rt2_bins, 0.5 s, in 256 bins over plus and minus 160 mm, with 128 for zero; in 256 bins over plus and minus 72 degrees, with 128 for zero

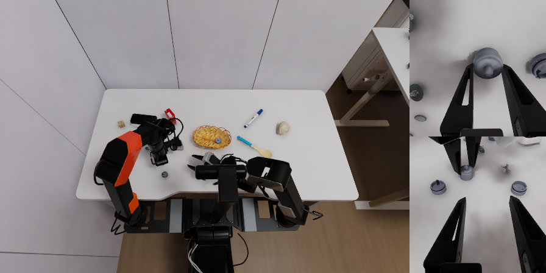R 202 85 70, 40 90 -18, 91 -41 0, 44. L 224 222 25, 0 1 -100, -94 -35 0, 29. Camera -167 38 937, 49 -1 -87, 0 -100 1

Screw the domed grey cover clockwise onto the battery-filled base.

0 128 128 129 128 128 128 135 129 128 128 128 128 128 145
